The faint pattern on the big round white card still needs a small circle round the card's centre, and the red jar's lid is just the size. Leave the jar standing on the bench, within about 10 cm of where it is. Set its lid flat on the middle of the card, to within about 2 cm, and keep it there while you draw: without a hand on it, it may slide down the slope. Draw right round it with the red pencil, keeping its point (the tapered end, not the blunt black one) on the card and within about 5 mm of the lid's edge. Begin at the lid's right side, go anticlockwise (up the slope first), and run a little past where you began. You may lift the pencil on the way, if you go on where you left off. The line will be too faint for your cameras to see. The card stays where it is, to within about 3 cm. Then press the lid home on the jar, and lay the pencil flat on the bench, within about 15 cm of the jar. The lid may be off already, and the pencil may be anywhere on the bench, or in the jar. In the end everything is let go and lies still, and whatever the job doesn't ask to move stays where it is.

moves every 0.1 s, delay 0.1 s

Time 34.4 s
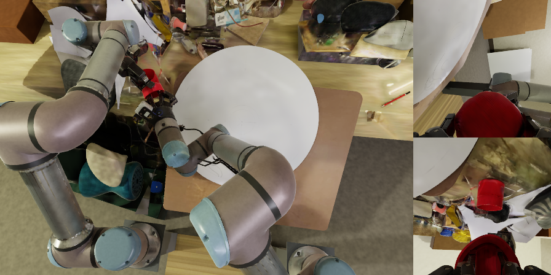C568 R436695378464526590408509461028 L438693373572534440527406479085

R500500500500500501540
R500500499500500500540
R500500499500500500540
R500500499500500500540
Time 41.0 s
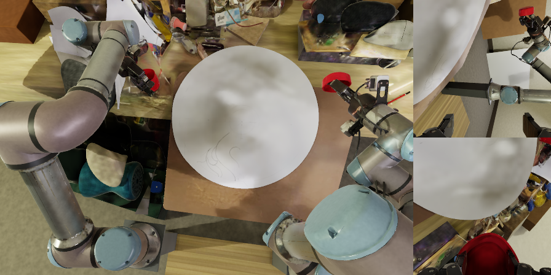C568 R590680368470541586429430509054 L438693373572533440526406479088

R502498498500501500534
R501498499500500500534
R501499499500500500534
R501500500500500500534
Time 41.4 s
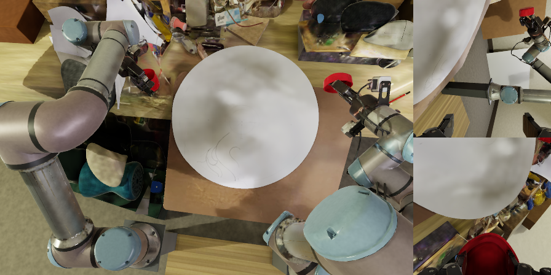C568 R591680367470541586430429509054 L438693373572533440526406479088

R500500500500500500534
R500500500500500500534
R500500500500500500534
R503501503499501501534
R512504509496503505534
R526510520491506511534
R543517532485510518534
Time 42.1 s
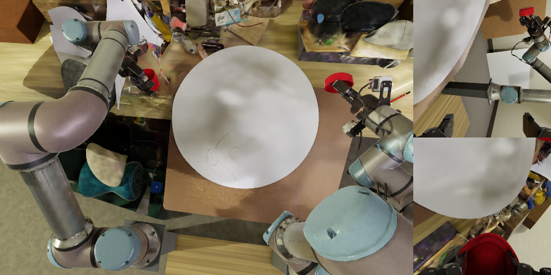C568 R592680368470541586431428510054 L438693373572533440526406479088

R559525543479514525534
R574535553473518532534
R585545559468523537534
R592555562464526541534
